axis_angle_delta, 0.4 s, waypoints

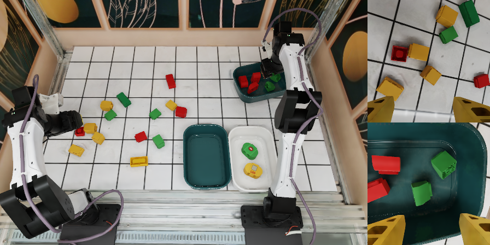R 534 -367 119, 29 -18 -94, 24 -94 25, 49. L 265 374 170, 46 -13 -88, 21 -94 25, 53. Camera -163 -23 964, 48 2 -88, 1 -100 -1

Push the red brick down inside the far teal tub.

right position: -0.1 0.2 1.3; rotation: -0.16 -0.94 0.29 2.0; gripper: 5.0
left position: 0.0 0.0 0.0; rotation: -0.95 -0.20 -0.24 0.1; gripper: 5.3
